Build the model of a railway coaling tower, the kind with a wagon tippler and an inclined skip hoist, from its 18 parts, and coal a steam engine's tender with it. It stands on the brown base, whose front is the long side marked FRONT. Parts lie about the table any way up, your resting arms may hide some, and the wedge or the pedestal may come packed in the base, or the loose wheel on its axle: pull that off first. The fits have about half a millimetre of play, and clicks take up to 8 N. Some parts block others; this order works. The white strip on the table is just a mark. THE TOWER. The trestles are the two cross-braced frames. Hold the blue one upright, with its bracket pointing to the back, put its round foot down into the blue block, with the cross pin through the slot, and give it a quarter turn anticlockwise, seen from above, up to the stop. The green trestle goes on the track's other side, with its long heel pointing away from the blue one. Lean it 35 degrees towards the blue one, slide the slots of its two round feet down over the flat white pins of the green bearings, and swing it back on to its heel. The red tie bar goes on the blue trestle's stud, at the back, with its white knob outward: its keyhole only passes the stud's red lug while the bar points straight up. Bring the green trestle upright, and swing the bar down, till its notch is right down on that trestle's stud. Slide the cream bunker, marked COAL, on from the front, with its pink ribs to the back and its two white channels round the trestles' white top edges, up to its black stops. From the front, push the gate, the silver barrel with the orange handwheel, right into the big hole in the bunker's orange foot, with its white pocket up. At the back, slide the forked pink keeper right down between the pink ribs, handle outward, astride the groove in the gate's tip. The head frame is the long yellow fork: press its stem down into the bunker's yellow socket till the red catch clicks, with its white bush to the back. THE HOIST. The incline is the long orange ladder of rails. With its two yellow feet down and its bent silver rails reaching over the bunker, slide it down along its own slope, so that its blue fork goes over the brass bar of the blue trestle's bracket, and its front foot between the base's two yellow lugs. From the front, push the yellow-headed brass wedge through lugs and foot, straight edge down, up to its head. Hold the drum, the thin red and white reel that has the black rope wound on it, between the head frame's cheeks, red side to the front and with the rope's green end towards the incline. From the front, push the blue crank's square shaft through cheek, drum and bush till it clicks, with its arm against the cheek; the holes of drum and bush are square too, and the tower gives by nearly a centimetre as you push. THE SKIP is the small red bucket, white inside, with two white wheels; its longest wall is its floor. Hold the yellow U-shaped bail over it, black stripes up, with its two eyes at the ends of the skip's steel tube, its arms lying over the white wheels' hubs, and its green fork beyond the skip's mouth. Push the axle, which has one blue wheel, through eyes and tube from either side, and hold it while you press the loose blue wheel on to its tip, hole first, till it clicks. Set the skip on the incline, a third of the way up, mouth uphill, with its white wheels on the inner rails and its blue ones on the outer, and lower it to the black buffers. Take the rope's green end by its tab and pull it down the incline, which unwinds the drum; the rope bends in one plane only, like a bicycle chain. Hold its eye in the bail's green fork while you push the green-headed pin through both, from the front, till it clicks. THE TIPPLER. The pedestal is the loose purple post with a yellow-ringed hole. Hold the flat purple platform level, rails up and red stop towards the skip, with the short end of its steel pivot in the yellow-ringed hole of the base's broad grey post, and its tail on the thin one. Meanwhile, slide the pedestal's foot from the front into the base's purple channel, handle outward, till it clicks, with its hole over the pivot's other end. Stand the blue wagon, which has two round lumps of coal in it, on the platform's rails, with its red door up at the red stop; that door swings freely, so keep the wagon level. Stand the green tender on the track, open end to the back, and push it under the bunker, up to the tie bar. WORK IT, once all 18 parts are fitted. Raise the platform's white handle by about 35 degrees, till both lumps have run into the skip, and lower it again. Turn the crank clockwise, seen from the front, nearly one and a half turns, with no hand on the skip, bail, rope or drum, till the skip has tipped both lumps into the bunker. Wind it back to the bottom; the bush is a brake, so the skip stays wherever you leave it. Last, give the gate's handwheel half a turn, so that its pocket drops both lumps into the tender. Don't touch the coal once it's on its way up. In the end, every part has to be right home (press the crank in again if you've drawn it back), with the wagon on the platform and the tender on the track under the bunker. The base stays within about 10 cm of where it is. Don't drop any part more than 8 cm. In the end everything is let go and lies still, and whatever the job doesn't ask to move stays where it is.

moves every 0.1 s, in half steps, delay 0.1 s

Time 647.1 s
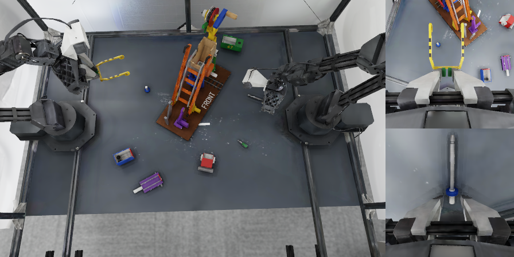C573 R572742348509599496541500591032 L424672342547586518535500406018

hold
R501504498
hold
R501502498500500500468
R501502498500500500468
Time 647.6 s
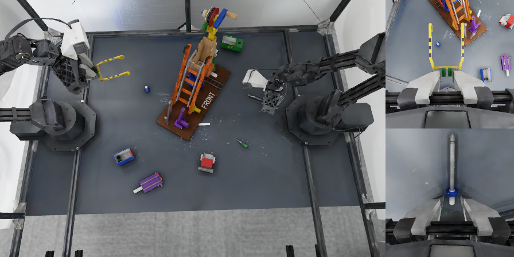C573 R572742348509599496541500591018 L424672342547586518535500406018

R500502500500500500482
R500500500500500500492
R500500500500500500492
R500500500500500500492
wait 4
R500478500
R500456500
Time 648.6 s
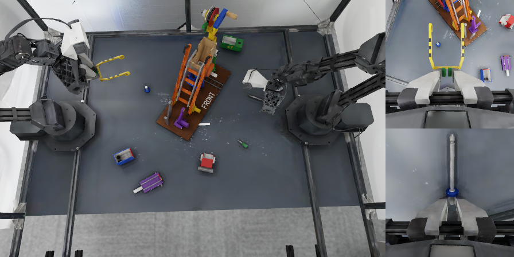C573 R572742348510599495541500591009 L424672342547586518535500406018

R473450487503496504492
R443454475504490505492
R431462468504484505492
R428470460503484506492
